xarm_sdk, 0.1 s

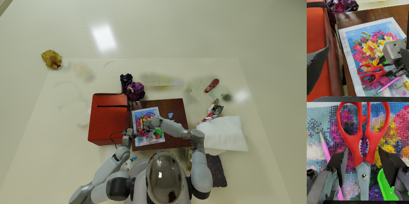R 441 128 31, -4 42 -91, 100 9 0, 42. L 413 209 244, 80 -12 -59, -16 -99 0, 92. Camera 67 44 1445, 44 -1 -90, -1 -100 1
right.set_servo_cartesian([440.6, 127.5, 30.7, -179.8, -25.1, 95.4])
right.set_gripper_position(384)
left.set_servo_cartesian([412.8, 208.8, 243.5, -179.7, -53.6, -9.2])
left.set_gripper_position(850)

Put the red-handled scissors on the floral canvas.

right.set_servo_cartesian([441.0, 128.6, 23.0, -179.9, -24.9, 95.4])
right.set_gripper_position(0)
